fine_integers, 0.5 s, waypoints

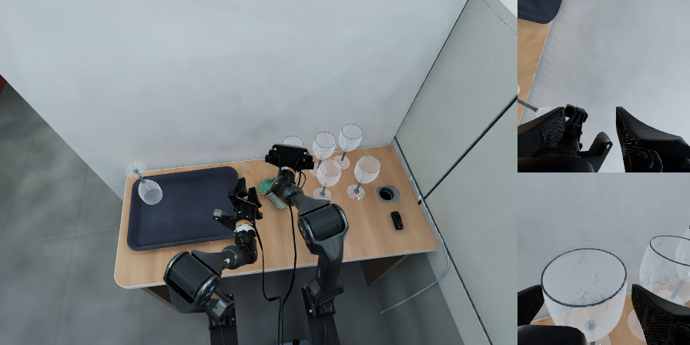R 468 -137 160, 89 -29 -36, -31 -95 0, 99. L 322 34 195, 99 -11 -5, 10 50 86, 55. Camera -173 26 1047, 54 -4 -84, -11 -99 -3
46828,-13741,16024,24193,-3793,16634,9869,32195,3445,19470,9131,14019,7098,5466

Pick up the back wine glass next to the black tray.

46873,-13764,15951,24257,-3876,16631,9062,32226,3433,19459,9138,14011,7089,5598
